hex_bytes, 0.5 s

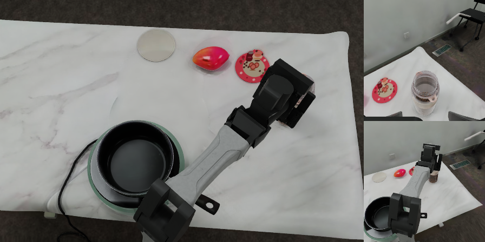R 259 1016 498, 59 47 66, 75 -1 -67, 74. Camera 1257, 0 92 40, 100 0 0

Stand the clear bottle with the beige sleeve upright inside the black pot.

807805AF78017F87FB000
